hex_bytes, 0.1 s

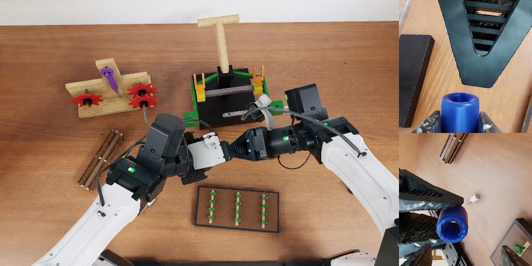R 64 709 242, -88 48 -3, 46 85 27, 42. L 17 717 240, 66 66 37, 28 23 -93, 22. Camera 881, -2 93 37, 100 2 0

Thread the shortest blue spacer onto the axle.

80E8157A27E18217F7735800800800800800800D81
